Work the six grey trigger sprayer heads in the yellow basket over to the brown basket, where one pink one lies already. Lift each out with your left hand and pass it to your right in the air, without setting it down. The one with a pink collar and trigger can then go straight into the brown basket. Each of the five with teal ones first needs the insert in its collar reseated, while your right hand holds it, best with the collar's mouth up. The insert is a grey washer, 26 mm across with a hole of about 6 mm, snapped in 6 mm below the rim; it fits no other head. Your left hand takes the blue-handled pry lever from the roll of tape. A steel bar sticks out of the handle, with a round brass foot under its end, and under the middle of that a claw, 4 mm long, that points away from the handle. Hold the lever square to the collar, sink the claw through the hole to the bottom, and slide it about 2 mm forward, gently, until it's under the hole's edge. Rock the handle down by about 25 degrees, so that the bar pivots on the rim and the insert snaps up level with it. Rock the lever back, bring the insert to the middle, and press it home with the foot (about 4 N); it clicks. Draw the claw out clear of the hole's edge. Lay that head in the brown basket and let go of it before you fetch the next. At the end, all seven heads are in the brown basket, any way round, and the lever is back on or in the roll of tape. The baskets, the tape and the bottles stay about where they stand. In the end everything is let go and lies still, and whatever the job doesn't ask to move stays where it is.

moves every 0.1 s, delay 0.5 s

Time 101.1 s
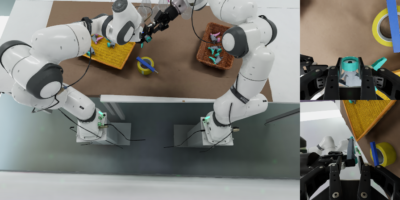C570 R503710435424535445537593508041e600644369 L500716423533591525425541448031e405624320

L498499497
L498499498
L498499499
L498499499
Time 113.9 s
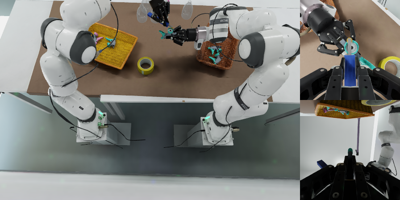C570 R525714428400500494506500400013e609630349 L524697434542586471435506424020e425635356

L496500500500499503490
hold
hold
hold
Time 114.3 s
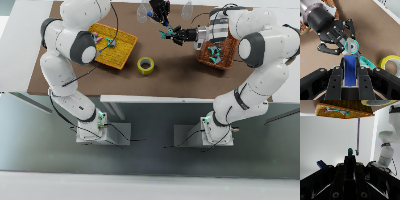C570 R525714428400500494506500400013e609631349 L523697434541586471435506425020e425635356

hold
hold
L501503499
L500505499501501500490
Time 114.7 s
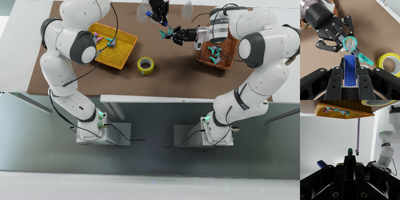C570 R525714428400500494506500400013e609631349 L522697435539588472435505424020e425635356

L500508499
L501511499
L501512499
L502513500
L502511501
L502509502
L503507503
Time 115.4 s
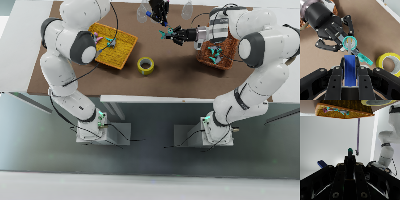C570 R525714428400500494506500400013e609631349 L522697434538588472435504424020e425635356

L503506503
L503506503
L502505502
L501504501
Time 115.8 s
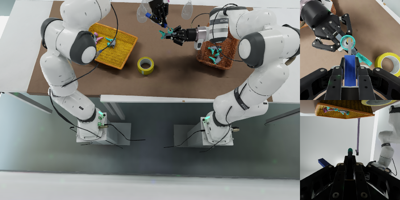C570 R525714428400500494506500400013e609631349 L521699434538588471435503424020e425635356

hold
hold
hold
hold
